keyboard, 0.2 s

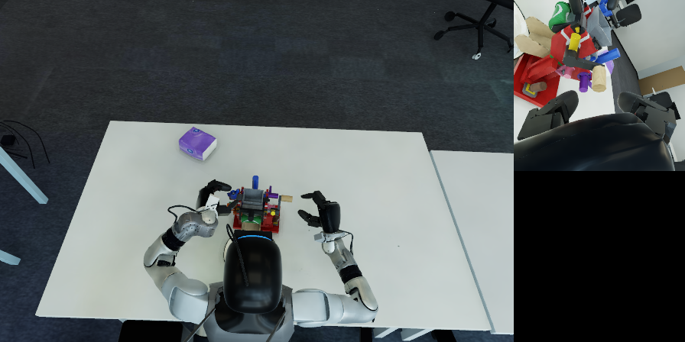R 170 875 471, -80 25 54, 6 -86 50, 45, tips -16 57 131, -17 111 128, -50 43 60. L -53 850 486, 84 34 43, -46 2 89, 41, tips 9 56 126, 11 106 132, 45 40 55. Camera 1053, 2 83 56, 100 -3 0

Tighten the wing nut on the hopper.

R> x3 L> d3 f4 w2 x2
